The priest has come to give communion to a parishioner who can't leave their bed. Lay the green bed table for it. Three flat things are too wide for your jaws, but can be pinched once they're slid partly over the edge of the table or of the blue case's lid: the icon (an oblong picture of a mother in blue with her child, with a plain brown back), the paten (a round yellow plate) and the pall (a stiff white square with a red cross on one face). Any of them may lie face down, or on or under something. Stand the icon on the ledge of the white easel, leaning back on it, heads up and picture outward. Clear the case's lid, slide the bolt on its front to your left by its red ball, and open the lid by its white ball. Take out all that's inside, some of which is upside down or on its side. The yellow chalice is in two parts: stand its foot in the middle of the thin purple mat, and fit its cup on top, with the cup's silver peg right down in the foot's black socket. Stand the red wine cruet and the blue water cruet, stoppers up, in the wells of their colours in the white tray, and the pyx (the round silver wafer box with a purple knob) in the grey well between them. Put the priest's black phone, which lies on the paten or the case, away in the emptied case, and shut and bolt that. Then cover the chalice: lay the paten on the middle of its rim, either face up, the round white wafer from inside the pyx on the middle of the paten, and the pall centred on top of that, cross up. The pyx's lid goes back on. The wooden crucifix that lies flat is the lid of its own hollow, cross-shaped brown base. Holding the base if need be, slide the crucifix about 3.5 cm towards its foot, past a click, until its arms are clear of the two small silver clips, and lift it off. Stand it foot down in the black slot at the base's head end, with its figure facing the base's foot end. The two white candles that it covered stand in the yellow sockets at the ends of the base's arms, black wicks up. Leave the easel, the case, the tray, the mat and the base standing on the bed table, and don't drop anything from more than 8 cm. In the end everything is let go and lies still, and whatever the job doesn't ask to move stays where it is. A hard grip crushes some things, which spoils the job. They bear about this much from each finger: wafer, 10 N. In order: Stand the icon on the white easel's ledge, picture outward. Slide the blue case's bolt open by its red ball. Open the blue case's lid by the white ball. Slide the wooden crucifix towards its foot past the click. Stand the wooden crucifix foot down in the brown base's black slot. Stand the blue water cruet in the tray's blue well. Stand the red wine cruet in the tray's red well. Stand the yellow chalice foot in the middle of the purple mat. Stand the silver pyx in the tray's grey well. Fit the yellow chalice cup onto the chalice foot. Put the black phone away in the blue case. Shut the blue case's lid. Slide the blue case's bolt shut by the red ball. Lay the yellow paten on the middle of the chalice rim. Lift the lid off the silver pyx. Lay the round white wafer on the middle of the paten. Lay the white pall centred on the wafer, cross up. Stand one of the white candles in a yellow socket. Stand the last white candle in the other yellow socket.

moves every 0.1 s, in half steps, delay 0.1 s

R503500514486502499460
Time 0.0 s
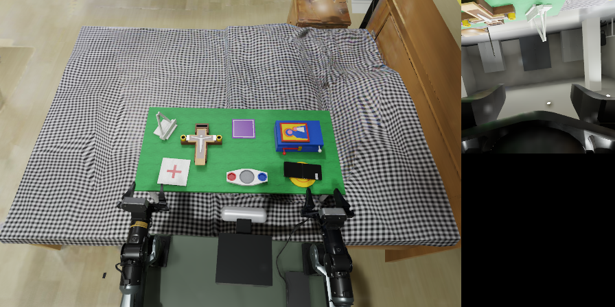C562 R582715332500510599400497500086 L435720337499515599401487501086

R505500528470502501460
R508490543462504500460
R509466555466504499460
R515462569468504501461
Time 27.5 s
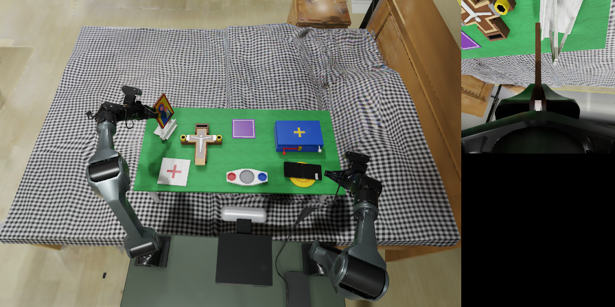C562 R608727347516586549406499533000 L427725418542569559410521539008

L530528479488520477493
L536526478486516477493
L542524480486514475493
L544522480486514475493
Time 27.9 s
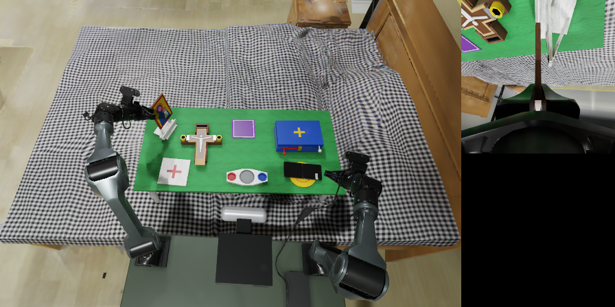C562 R608727347516586549406499533000 L425726419543568559412520542008

L544522480486514475493
L544522478486514477493
L540518478486514479493
L530510481490512485493
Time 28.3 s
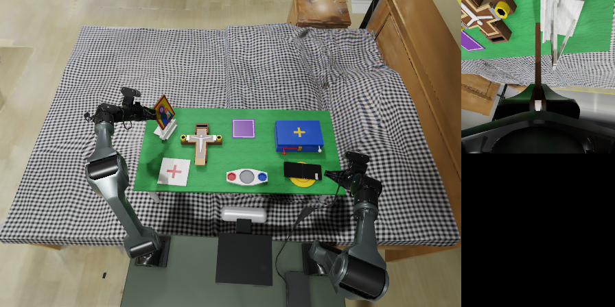C562 R608727347516586549406499533000 L427728418547567557413525543008

L523504484493510491493
L515500486495506494493
L507500491
L504500496
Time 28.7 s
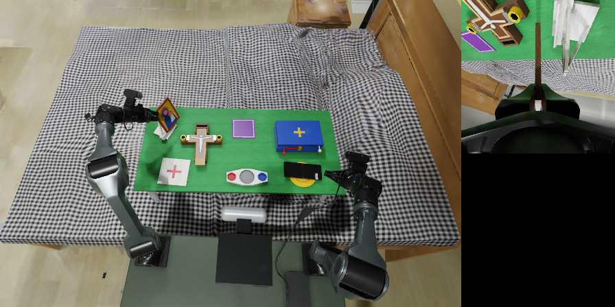C562 R608727347516586549406499533000 L430728416553567553416531545008

hold
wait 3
L496506500500498502493
L490512503502498504493
L486516503503496506493
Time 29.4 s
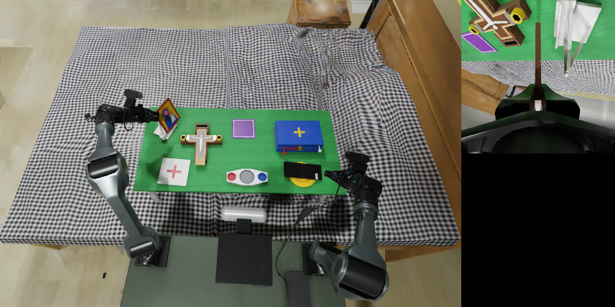C562 R608727347516586549406499533000 L431729416553567552417531546008

L482520504505496508493
L478522506505494508493
L479520508505494510493
L479520508505494510493
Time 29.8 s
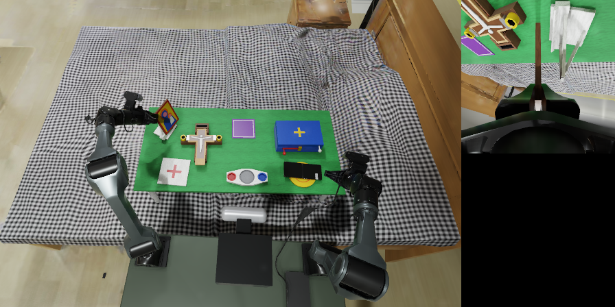C562 R608727347516586549406499533000 L429731416551567553416529545008

L481522508505494510493
L484518506503496508493
L484516506503496508493
L484516506503496506493
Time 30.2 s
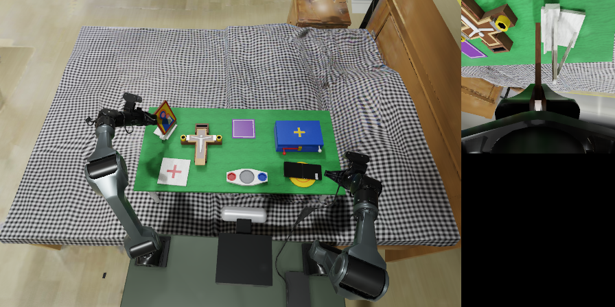C562 R608727347516586549406499533000 L427733417548568555414525544008

L484518506503496506493
L488516505503496506493
L490512503
L494510503
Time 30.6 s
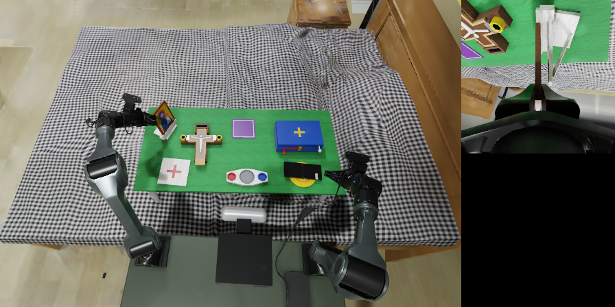C562 R608727347516586549406499533000 L426735417546568557413523544008

L494508503
L496512502
L498518500
L500518500
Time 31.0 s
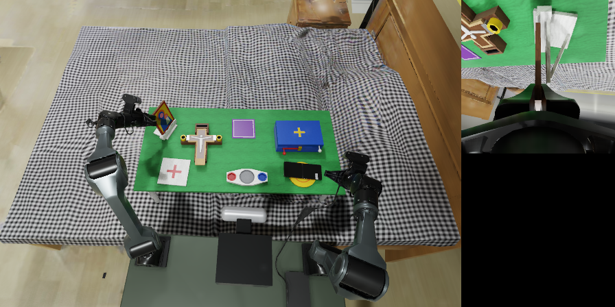C562 R608727347516586549406499533000 L425735417545568557412522543008

L500514500
L500508500
L500504500
L502504500
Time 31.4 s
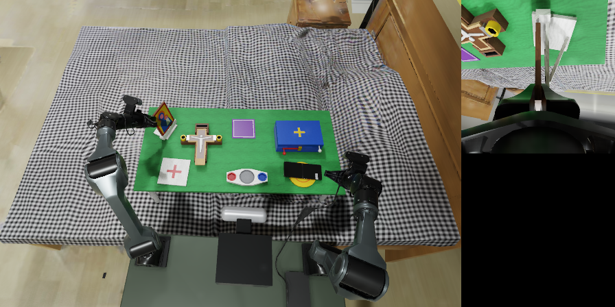C562 R608727347516586549406499533000 L425737417545568558412522543008

L502504500
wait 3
L502506500
L504508500
L504512500
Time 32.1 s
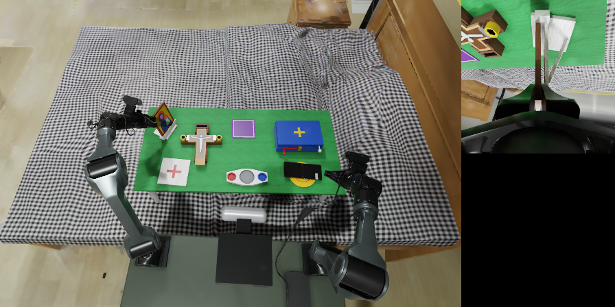C562 R608727347516586549406499533000 L425737417545568558412521543008

L504514500
L504514500
L506512497
L506506497
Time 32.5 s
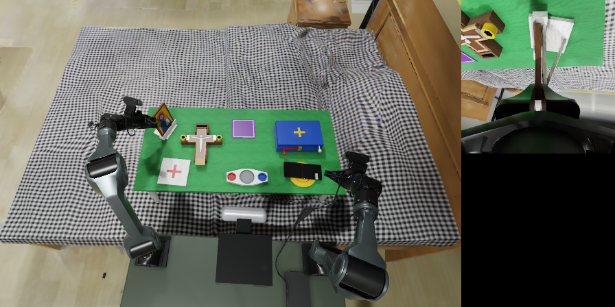C562 R608727347516586549406499533000 L424739417544568558412521542008

L506502497
L506502497
L506502497
L506502497
L506502497
L506500497
L506500497
L506500497
L506502497
L506502497
L504500498
L504500500
L504500500
L504500498
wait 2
L502500500498502500514
L502500500498502500514
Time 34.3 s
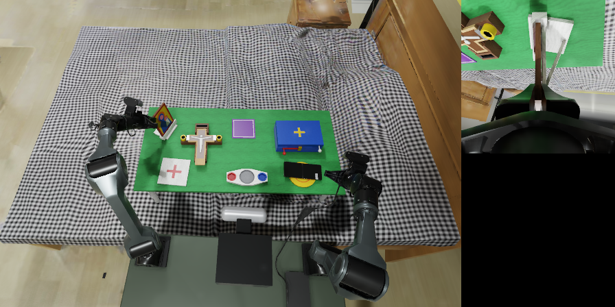C562 R608727347516586549406499533000 L425739417544568558412520542009

L502500500500500500512
L488500503
L482500506
L482500506
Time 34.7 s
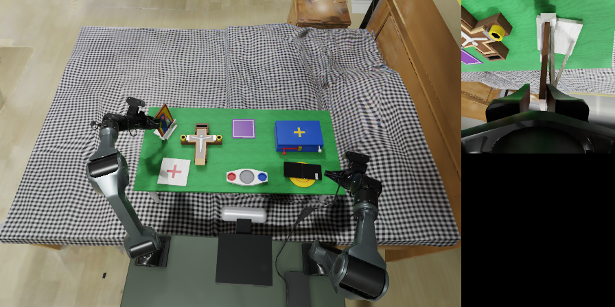C562 R608727347516586549406499533000 L428739417546568556413522544021

L484500504
L486500503
L490500503
L487486489
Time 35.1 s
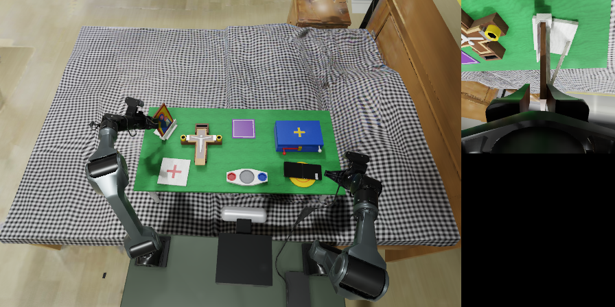C562 R608727347516586549406499533000 L426740417545569557412521543021

L482472478
L477460468
L476452460
L487464469
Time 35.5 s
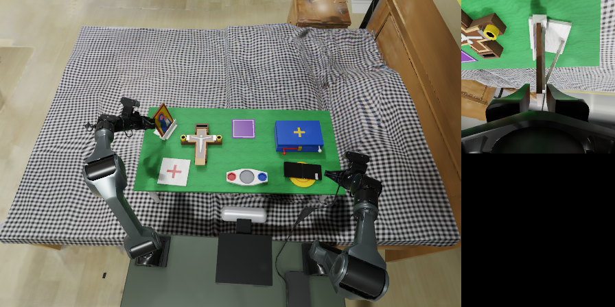C562 R608727347516586549406499533000 L422736415543568559411521541021

L498480480
L507492489
L509496491
L507496493
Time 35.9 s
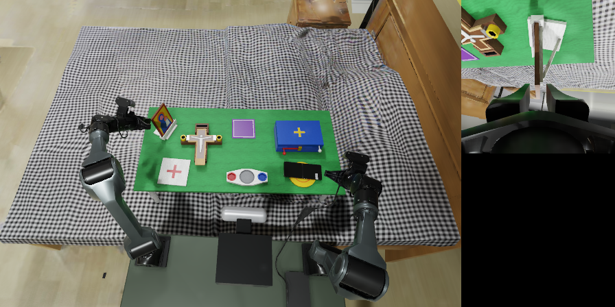C562 R608727347516586549406499533000 L420733412543568559411520542021

L505496493
L504496498
hold
hold
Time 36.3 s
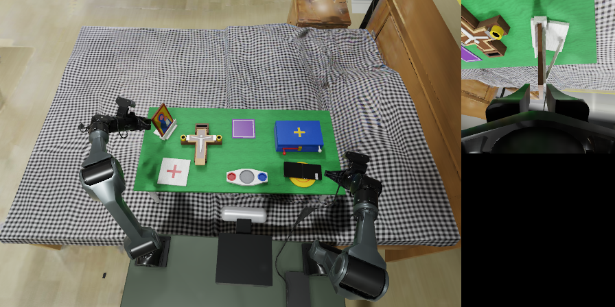C562 R608727347516586549406499533000 L421733411544568558412521543021

hold
hold
R484514518502492502534 L498490480496494502500
R465526534504486504534 L494480462494488505500
R448538547507482505524 L491474445495482507500
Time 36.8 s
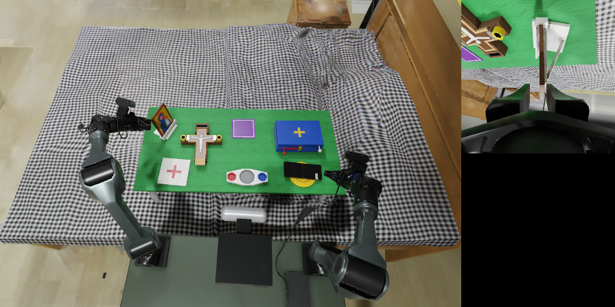C562 R607727348515586549405498531020 L421732409544569558412521541021

R441544552509482507505 L486476441495476509500
R439546554511482507500 L480482442493472509500
R439546556513484505500 L476488442493470509500
R441544556515486505500 L476494444493470511500
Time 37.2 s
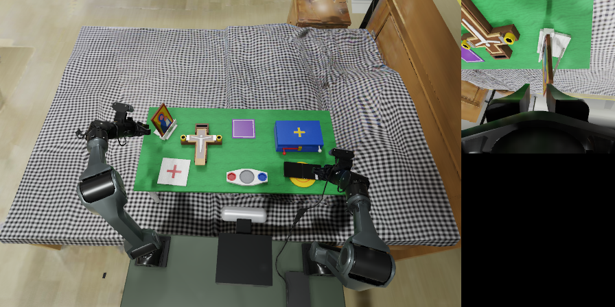C562 R597734356506584554402494521034 L421726399536573559407520532021

R441542554516488502500 L474498444493470511500
R460528538512492501500 L476502464495476509500
R462526538512494499500 L479506466493478509500
R456528545514492499500 L476508462493476511500
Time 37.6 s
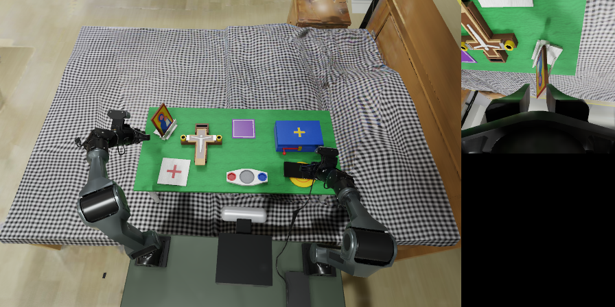C562 R589741364501581559401491513034 L420723389525576560403518518021

R447534551516492498500 L475508454491472513500
R462524538514494499500 L477510470495478511500
R464522538514494495500 L477512470495478513500
R458524544513494493500 L474514464495476513500
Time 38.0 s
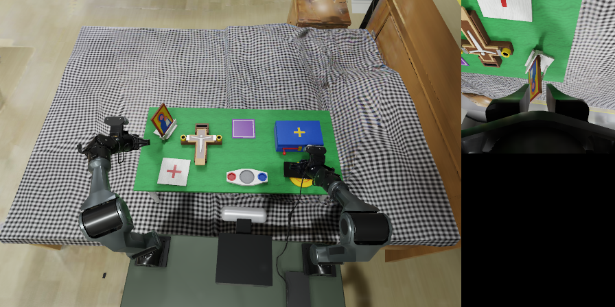C562 R581747371498578562401491508034 L419722380516579559401516507021

R449530553515492490500 L472514457493472515500
R464514542515496492500 L473514472495478513500
R465506548517496492500 L471516473495478515500
R461506554517494492500 L471518469495478515500
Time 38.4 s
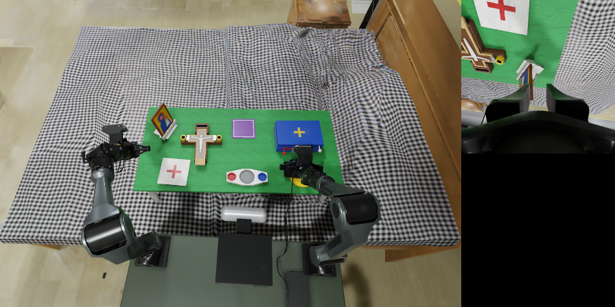C562 R573755376498577564400494504034 L418722371507582556401512494021

R456508559517494490500 L470518465495476515500
R461502550517494490500 L471516475497480514500
R477488534516496494500 L472518481497484514500
R492478523514498497500 L474522482497486514500
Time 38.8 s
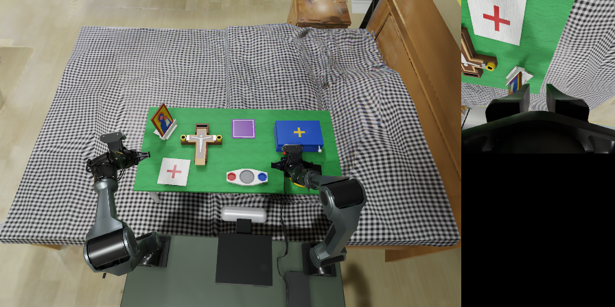C562 R567761382499575567400498501034 L417722363498584554402508482021

R498470516512500499500 L475522486497488514500
R497468514512500499500 L475522492499490512500
R497468514510500499500 L476518498499494512500
R499470514510498499500 L476518502499496512500
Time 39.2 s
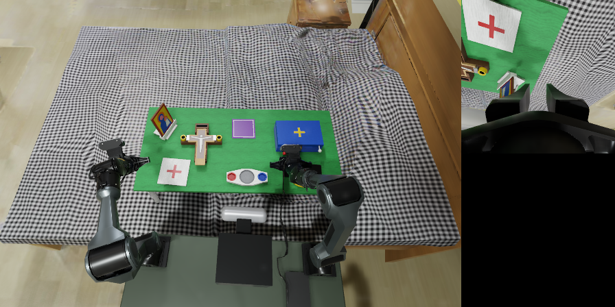C562 R566761383500574567400499501034 L416724357492585552403506475021

R499472512510498499500 L476516504499496514500
R501478510508500501500 L476516502499496512500
R501486506 L478516502499496512500
R500494502 L479516508499498512500
